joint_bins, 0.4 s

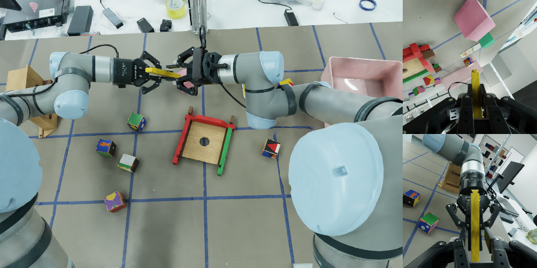R joints 98 -51 98 -185 -33 -69, 652 87 199, 27 89 -37, 87 -7 49, 35. L joints -81 -125 -98 -51 21 -54, 674 99 161, 13 -92 -36, 87 -7 48, 14. Camera 177 -20 801, 41 3 -91, -2 -100 -4

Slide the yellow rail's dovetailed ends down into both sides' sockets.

128 128 128 128 128 128 103 128 128 128 128 128 128 1
